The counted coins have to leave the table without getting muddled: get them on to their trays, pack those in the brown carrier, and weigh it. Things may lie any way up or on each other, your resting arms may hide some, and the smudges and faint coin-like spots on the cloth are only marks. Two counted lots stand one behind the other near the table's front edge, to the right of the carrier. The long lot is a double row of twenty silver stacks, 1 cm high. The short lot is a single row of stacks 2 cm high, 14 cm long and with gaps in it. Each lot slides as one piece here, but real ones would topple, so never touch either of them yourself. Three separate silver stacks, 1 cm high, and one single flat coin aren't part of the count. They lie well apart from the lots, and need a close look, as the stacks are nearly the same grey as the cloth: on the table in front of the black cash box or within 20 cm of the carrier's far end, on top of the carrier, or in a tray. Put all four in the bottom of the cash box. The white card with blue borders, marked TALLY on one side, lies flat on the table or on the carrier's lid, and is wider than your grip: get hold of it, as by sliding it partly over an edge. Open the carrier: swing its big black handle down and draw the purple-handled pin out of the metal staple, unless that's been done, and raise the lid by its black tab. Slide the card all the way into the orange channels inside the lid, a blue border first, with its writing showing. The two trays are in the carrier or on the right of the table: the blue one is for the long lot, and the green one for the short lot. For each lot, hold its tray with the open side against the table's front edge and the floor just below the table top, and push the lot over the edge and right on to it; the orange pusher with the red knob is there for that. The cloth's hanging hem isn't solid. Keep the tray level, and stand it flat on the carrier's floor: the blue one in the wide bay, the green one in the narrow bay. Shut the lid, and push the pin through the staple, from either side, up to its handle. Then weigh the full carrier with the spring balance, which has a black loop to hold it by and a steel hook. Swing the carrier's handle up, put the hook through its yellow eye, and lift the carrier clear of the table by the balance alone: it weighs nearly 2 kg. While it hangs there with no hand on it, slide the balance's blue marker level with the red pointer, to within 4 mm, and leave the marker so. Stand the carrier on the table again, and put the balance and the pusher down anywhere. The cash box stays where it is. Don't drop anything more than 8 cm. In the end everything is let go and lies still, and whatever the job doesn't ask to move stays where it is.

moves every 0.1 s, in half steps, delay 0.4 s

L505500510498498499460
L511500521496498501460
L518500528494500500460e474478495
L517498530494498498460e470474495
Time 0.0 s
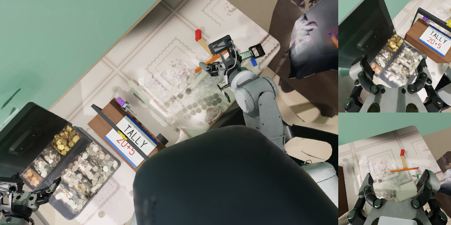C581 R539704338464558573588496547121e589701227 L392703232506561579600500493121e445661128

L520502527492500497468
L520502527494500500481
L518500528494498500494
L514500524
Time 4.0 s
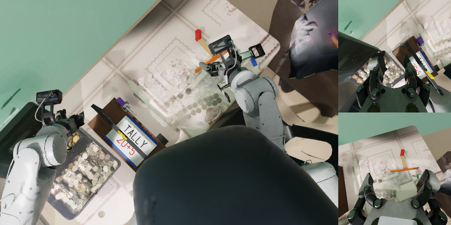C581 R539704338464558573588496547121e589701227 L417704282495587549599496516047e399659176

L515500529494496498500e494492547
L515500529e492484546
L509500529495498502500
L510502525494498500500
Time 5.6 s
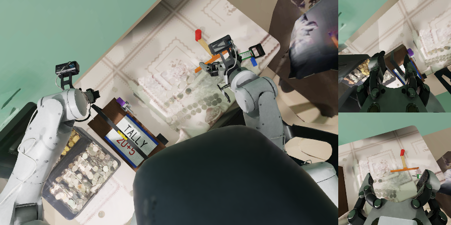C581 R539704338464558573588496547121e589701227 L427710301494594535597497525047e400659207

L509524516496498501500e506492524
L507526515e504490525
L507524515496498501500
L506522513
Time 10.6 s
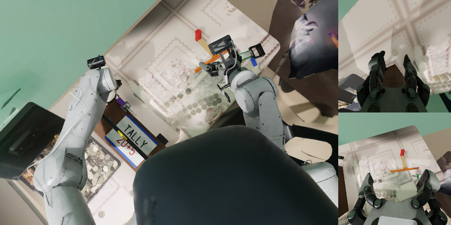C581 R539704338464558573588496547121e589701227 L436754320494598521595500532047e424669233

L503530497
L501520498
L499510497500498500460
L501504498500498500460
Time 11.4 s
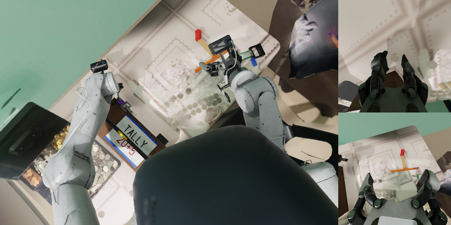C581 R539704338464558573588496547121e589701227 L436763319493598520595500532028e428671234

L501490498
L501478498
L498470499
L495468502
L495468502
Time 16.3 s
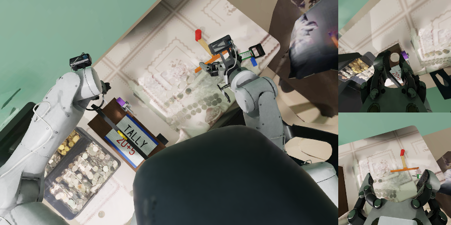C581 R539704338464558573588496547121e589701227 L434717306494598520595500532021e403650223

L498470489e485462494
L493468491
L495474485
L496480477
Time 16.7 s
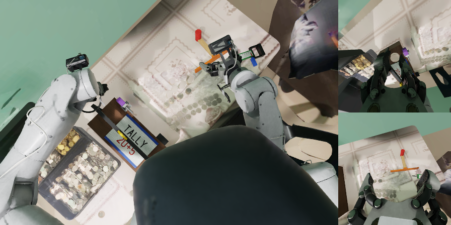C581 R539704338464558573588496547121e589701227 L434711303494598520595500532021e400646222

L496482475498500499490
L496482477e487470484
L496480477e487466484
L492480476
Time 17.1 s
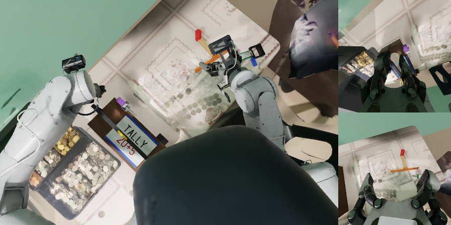C581 R539704338464558573588496547121e589701227 L433706300493598520595500532021e398641220

L496482477
L496484477
L496488475499500497490
L495492473e489476479
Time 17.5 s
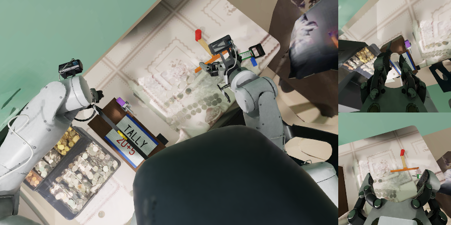C581 R539704338464558573588496547121e589701227 L432703295494598519595500532021e395637216

L496494471e489474477
L491494471
L495496473498500499490
L495496473
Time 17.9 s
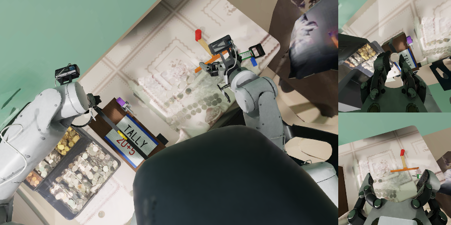C581 R539704338464558573588496547121e589701227 L432701290495598519595499532021e393634212

L496496471
L496496471
L498498482
L498498482e497484486
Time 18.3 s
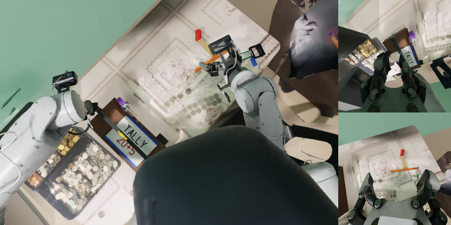C581 R539704338464558573588496547121e589701227 L430700284495598518595499532021e392631207

L496500475e495482479
L493498472498500499490
L495498473
L496498471
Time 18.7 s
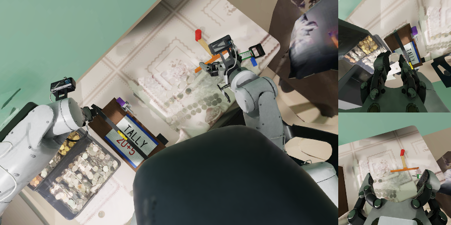C581 R539704338464558573588496547121e589701227 L430700279495598517595499532021e390630202

L496500469
L496500471
L496500471498500499490
L499500480
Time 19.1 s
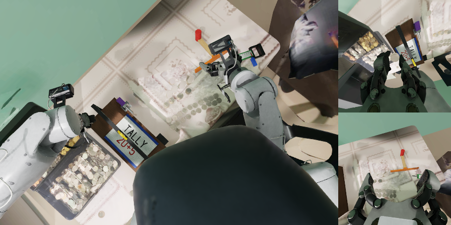C581 R539704338464558573588496547121e589701227 L429699274496599517595499532021e390628197

L499502480
L496504475499502497490
L496506469
L495504468
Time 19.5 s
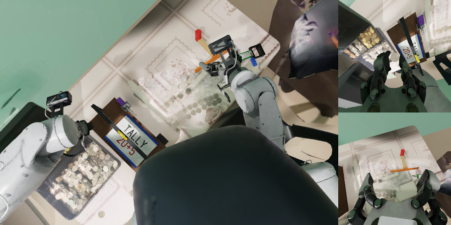C581 R539704338464558573588496547121e589701227 L428699268496599516595499533021e389627192

L496504469
L496504471
L496504469
L496504469498500499490
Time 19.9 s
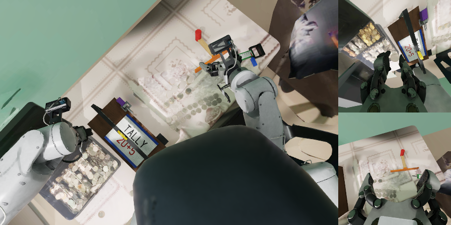C581 R539704338464558573588496547121e589701227 L427700263497599516595498532021e389627187

L498504482
L499508485
L497514480
L497518473
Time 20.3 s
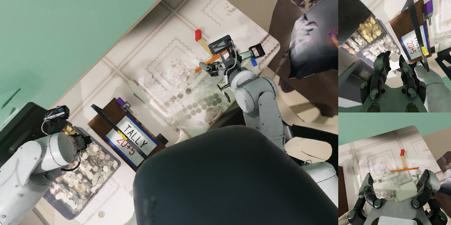C581 R539704338464558573588496547121e589701227 L426700258497599515595498532021e390626180

L497518473
L497518473
L495518473
L497518473498500499490
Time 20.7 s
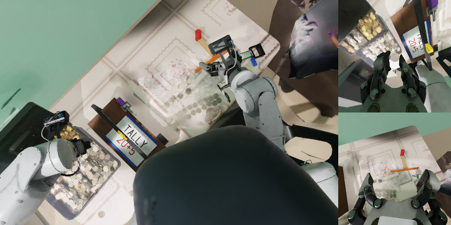C581 R539704338464558573588496547121e589701227 L425702254497599515595498532021e390626176

L496516475
L497520480
L498524482
L500528483
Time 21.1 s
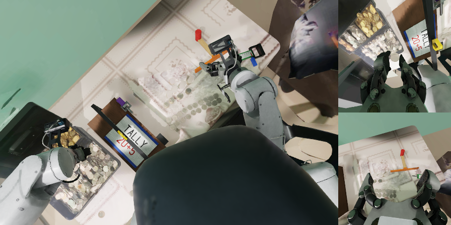C581 R539704338464558573588496547121e589701227 L425706249497599515595498532021e391625171

L498528482
L498528482
L498526482
L500526483
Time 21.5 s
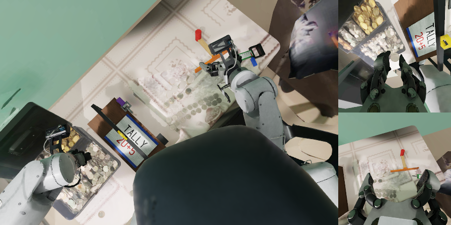C581 R539704338464558573588496547121e589701227 L424710245497599514595498532021e392625168

L499528485
L499528485502500501490
L497530486
L499530485
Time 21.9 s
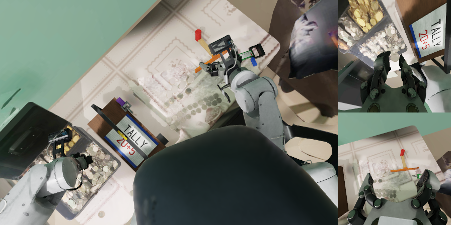C581 R539704338464558573588496547121e589701227 L424715242497599514595498532021e392625167

L498530487502500501490
L498528489
L498528487501500503490
L497530486
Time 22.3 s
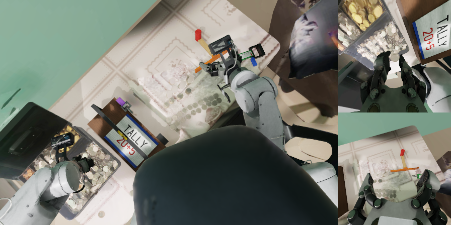C581 R539704338464558573588496547121e589701227 L423720239497599516595498532021e393625166

L501530485
L501520492
L500518494502500501490
L499524491
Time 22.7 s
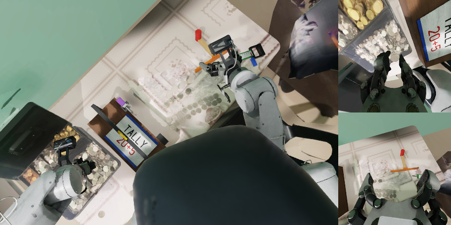C581 R539704338464558573588496547121e589701227 L423726237495598517595499532021e393625166

L499530485
L498530487
L500530489
L500530489502500501490
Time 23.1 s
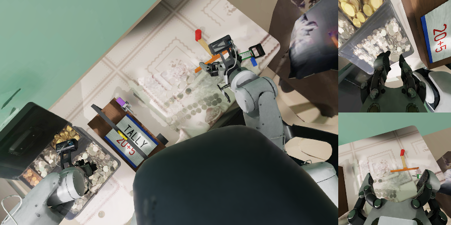C581 R539704338464558573588496547121e589701227 L422730236495598518595499532021e393625167

L500530487
L501530485
L502520490
L502520494
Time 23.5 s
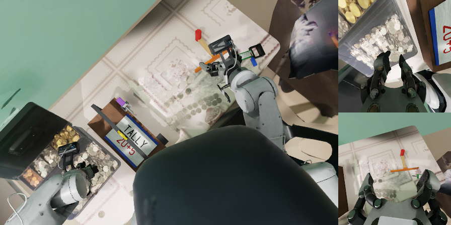C581 R539704338464558573588496547121e589701227 L422736234494598519595500532021e392626168

L501524496
L500530494
L501530492
L501528492
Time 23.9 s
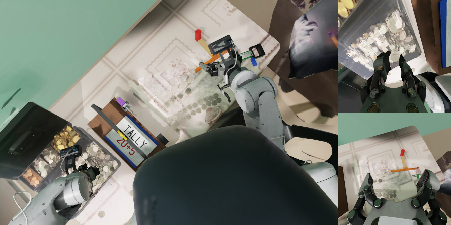C581 R539704338464558573588496547121e589701227 L422741232494598519595500532021e392628169

L502526494500500500490
L501524496
L501518496
L501516496
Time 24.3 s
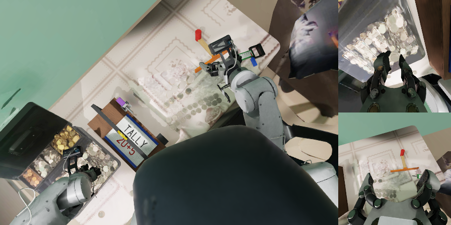C581 R539704338464558573588496547121e589701227 L421746231494598519595500532021e391630172

L503516499
L503516499
L500516500
L501514498
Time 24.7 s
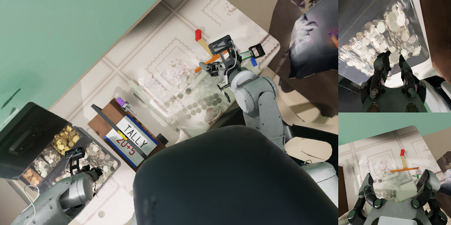C581 R539704338464558573588496547121e589701227 L421750230493598520595500532021e391632174

L503512499
L503512499
L502512501
L502512501
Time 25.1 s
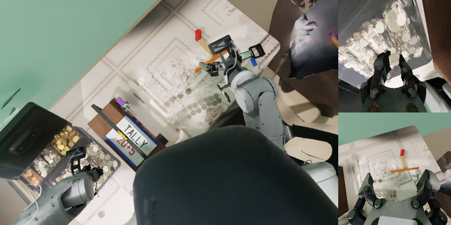C581 R539704338464558573588496547121e589701227 L421753230494598520595500532021e391633175

L502510501e501512496
L501510498e501512496
L501512496
L500512500
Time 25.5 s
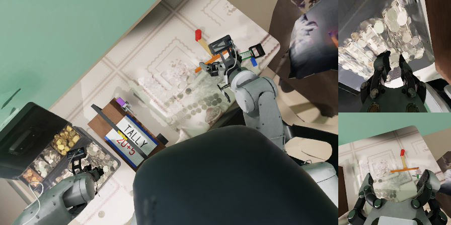C581 R539704338464558573588496547121e589701227 L421755230493598520595500532021e391634177

L502510501
L502510501
L503508499
L503504499502500501522
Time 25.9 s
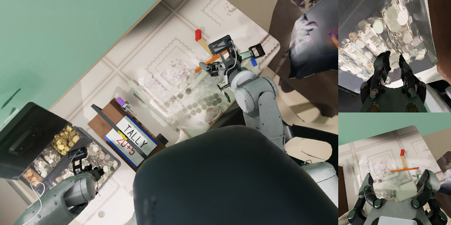C581 R539704338464558573588496547121e589701227 L421757230493598519595500532021e391636177

L502502501502500501522
L503502499500500500519
L503502499498500499505
hold
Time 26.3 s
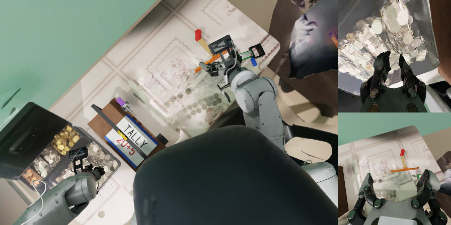C581 R539704338464558573588496547121e589701227 L421758230493598520595500532022e391637177

hold
hold
hold
hold
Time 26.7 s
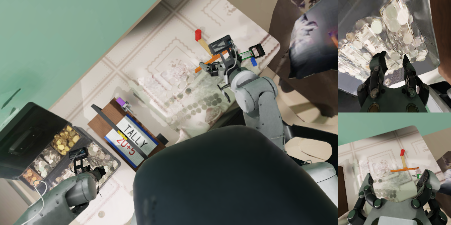C581 R539704338464558573588496547121e589701227 L422758230493598520595500532042e391637178

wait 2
R493502491497498501460 L499492502
R483502481493496502460 L499484502
R477504475491496501460 L499480502
R477502477493496502465 L499480502
R479500477493496502477 L499482502
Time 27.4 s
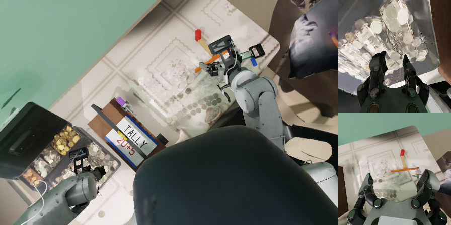C581 R538704338464558573588496547115e589701227 L422758230493598519595500532042e391637178

R479502477493496502489 L499480502
R477500477492494504500 L500480500
R480500480492496504500 L500482500
R482500480493496502500e509498505 L497482501
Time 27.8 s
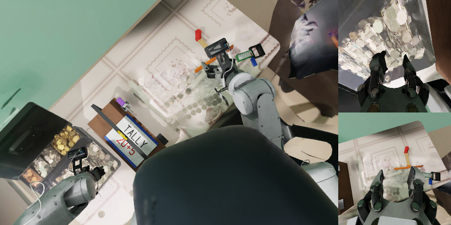C581 R535705334462562569587499550062e588701226 L422755230493598519595500532042e391635176

R479500477493496502500e512498507 L497482501
R479502477494494500500 L499480502
R479502477493494502500 L500480500
R479502477493496502500 L499480502
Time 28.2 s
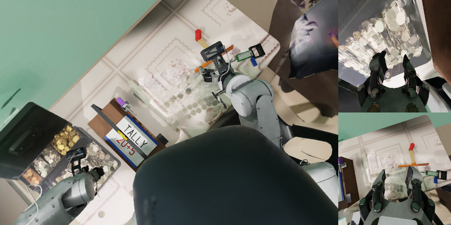C581 R531706329459565564585503552056e587701226 L422752230493598519595500532042e391633174

R479500477493496502500 L499482502
R479500477493496502500e515498512 L499482502
R480500480493496502500e520496514 L497482501
R484502479494494500500 L497488501
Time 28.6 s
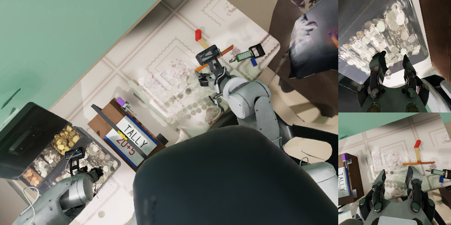C581 R527706325456568559584507555055e588701227 L422748230493598519595500532042e391631172

R480500478493494502500 L499496502
R479500477493496502500
R477500477493496502500e517496517
R479502477493496502500e527494520
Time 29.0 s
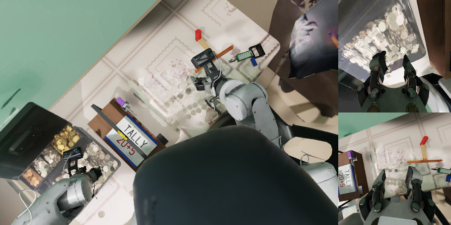C581 R523707320454571554582510556055e589701229 L422745230493598519595500532042e391629170

R482502479494494500500
R480502478494494500500
R482500480493496502500
R480500478493496502500e521492523
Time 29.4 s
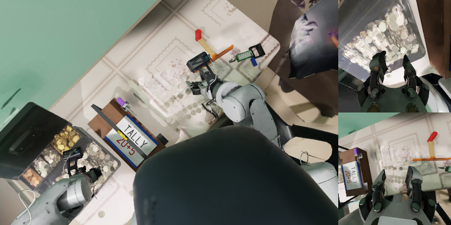C581 R519708316452573549580515558055e590701230 L422745230493598519595500532042e392629170

R479500477493496502500e530490528
R482504479496494501500
R482502479493494502500
R481504476491496501500e516492525
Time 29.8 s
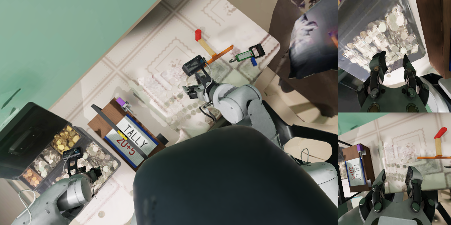C581 R516708311450575543578518559055e591700233 L422745230493598519595500532042e392629170

R479502477493496502500e524488532
R482504479494494498500
R483504481494494500500
R482502480493496502500e516490527
